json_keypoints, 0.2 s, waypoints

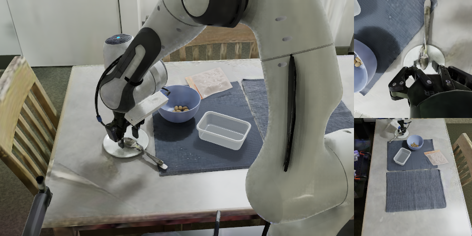R 484 341 24, 0 0 -100, -70 72 0, 56. Camera -404 261 837, 77 -6 -64, -8 -100 0
{"arm": {"points": [484.2, 341.0, 143.6, 510.2, 313.9, 23.4, 457.5, 368.3, 23.7]}}

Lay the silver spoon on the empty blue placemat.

{"arm": {"points": [484.9, 340.8, 140.4, 510.6, 313.7, 20.2, 458.3, 368.4, 20.5]}}
